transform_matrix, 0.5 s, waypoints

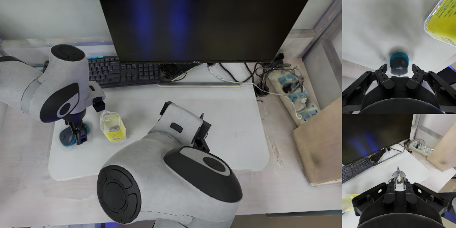R 342 -72 262, 48 -40 -78, -63 -77 0, 20. L 450 281 81, -20 29 -94, -88 -48 3, 78. Camera 149 2 803, 41 -5 -91, -11 -99 1
right matrix: 0.606 -0.633 0.482 0.342 -0.492 -0.774 -0.398 -0.072 0.625 0.004 -0.781 0.262; gripper: 0.020
left matrix: 0.442 -0.876 -0.195 0.450 -0.826 -0.482 0.293 0.281 -0.350 0.032 -0.936 0.081; gripper: 0.078

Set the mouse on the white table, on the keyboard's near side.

right matrix: 0.607 -0.633 0.480 0.342 -0.494 -0.774 -0.396 -0.072 0.622 0.003 -0.783 0.262
left matrix: 0.438 -0.878 -0.192 0.454 -0.831 -0.477 0.284 0.271 -0.341 0.035 -0.939 0.111
